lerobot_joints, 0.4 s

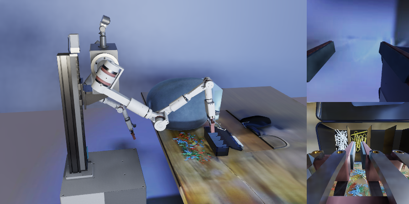R joints 147 -86 -83 -70 -4 117 -6, 678 -371 79, 16 -2 -99, -7 -100 0, 10. L joints -51 -81 103 -105 8 48 -20, 284 431 -336, 30 0 -95, 1 -100 0, 78. Torso joints 476. Base. Camera 25 -1959 873, 17 92 -34, 98 -18 0
{"right_j1.pos": 146.9, "right_j2.pos": -85.6, "right_j3.pos": -82.9, "right_j4.pos": -69.6, "right_j5.pos": -3.6, "right_j6.pos": 117.2, "right_j7.pos": -5.6, "right_grip.pos": 13, "left_j1.pos": -50.8, "left_j2.pos": -80.8, "left_j3.pos": 102.5, "left_j4.pos": -104.5, "left_j5.pos": 7.7, "left_j6.pos": 47.7, "left_j7.pos": -20.0, "left_grip.pos": 100, "t1.pos": 476.3, "forward.pos": 0.0, "left.pos": 0.0, "turn_left.pos": 0.0}

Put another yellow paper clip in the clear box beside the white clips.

{"right_j1.pos": 146.9, "right_j2.pos": -86.5, "right_j3.pos": -81.1, "right_j4.pos": -72.8, "right_j5.pos": -5.2, "right_j6.pos": 121.6, "right_j7.pos": 0.3, "right_grip.pos": 5, "left_j1.pos": -50.8, "left_j2.pos": -80.8, "left_j3.pos": 102.5, "left_j4.pos": -104.5, "left_j5.pos": 7.7, "left_j6.pos": 47.7, "left_j7.pos": -20.0, "left_grip.pos": 100, "t1.pos": 476.3, "forward.pos": 0.0, "left.pos": 0.0, "turn_left.pos": 0.0}
